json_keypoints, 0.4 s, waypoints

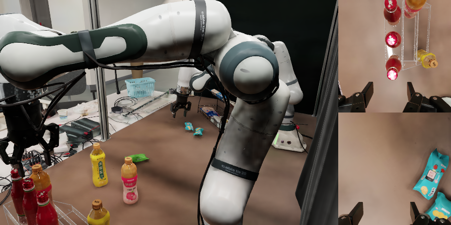R 610 -313 132, 13 1 -99, -53 -84 -7, 76. L 397 793 412, -2 0 -100, -15 -99 0, 60. Camera -169 1082 762, 49 -80 -35, -85 -53 0
{"right": {"points": [594.2, -313.6, 250.5, 635.4, -272.3, 135.1, 584.1, -353.5, 127.9]}, "left": {"points": [399.6, 792.8, 532.4, 390.8, 753.6, 412.5, 403.1, 832.8, 412.5]}}

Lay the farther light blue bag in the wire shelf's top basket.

{"right": {"points": [591.2, -417.8, 237.9, 630.4, -389.4, 118.1, 553.7, -446.9, 117.7]}, "left": {"points": [399.6, 792.9, 532.4, 390.7, 754.0, 412.4, 402.9, 832.7, 412.4]}}
